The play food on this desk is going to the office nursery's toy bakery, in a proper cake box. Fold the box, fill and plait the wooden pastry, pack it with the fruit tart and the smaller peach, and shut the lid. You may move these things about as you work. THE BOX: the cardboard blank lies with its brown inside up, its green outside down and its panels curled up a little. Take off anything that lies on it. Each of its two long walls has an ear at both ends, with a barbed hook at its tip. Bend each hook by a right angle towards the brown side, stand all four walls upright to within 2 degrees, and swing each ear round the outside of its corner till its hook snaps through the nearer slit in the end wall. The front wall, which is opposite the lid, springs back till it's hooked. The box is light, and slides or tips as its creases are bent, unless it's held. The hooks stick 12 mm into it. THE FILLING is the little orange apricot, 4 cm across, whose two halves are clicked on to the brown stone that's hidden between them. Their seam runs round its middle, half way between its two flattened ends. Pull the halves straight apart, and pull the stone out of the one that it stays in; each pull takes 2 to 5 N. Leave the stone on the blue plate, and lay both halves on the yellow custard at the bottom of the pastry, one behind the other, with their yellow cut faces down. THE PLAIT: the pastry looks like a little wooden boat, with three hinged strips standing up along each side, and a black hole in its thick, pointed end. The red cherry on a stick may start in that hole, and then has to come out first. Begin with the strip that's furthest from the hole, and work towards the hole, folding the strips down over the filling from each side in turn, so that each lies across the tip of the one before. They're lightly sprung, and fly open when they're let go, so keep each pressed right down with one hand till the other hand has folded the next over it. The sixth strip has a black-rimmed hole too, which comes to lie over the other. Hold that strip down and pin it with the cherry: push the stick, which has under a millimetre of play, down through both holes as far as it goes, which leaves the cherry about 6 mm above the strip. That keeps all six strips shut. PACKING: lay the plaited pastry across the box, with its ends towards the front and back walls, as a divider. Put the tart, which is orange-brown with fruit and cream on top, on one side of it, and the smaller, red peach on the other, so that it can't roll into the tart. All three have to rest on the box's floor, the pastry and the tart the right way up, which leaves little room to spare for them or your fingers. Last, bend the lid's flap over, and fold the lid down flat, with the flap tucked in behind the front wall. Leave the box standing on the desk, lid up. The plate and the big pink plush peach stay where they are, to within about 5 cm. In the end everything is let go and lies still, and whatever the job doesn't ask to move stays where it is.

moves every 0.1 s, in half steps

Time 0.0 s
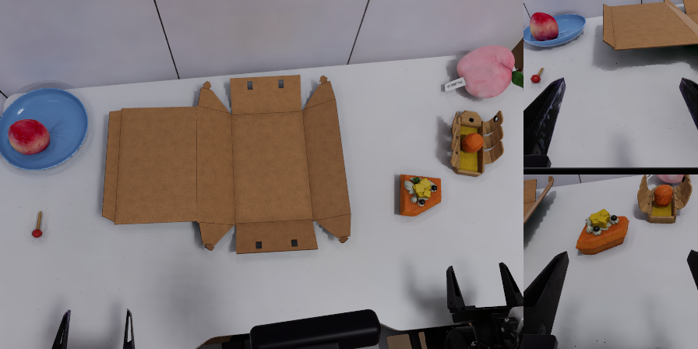C570 R594690278493508599599511506094 L431687259497508600599511502093

L500486512490500472494
L501472522480500445494
L507462537472500438491
L514462546472502438494
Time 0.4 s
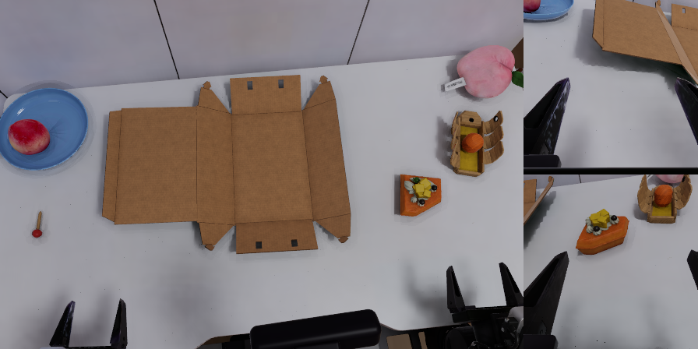C570 R594690278493508599599511506094 L431682263500521598597475505084

L520468561468494439491
L541470570468500439494
L545478581466484443491
L579486584467492445494
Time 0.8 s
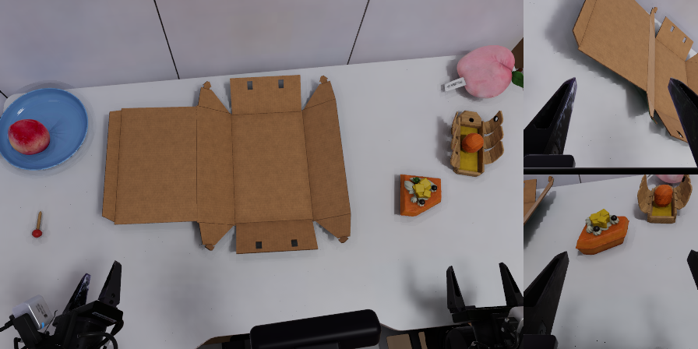C570 R594690278493508599599511506094 L437677276505538592576438521073

L603498583469492449491
L604506581470486457494
L614516565474488466491
L614520554480484471494
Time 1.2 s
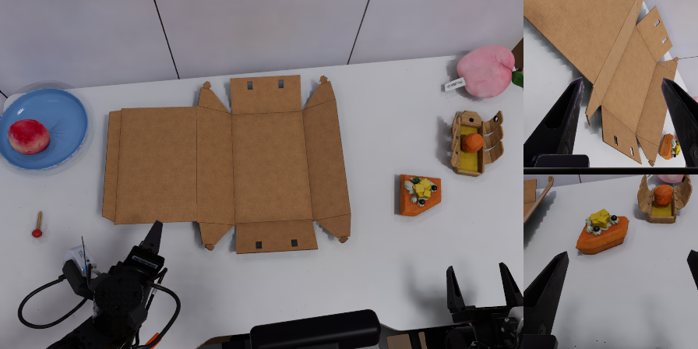C570 R594690278493508599599511506094 L456677291509551586549423541062

L620528539484486473491
L621534531485486476494
L623538517489486480491
L622542507492486483494
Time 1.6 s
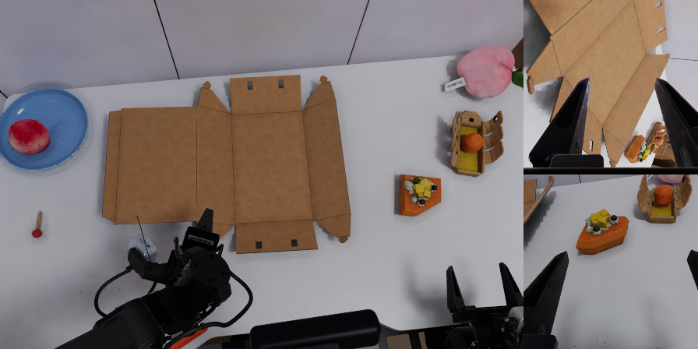C570 R594690278493508599599511506094 L478683296508556583528419552052

L622546493494490483491
L619550486496490483494
L615554476499490482491
L613556470500490484494
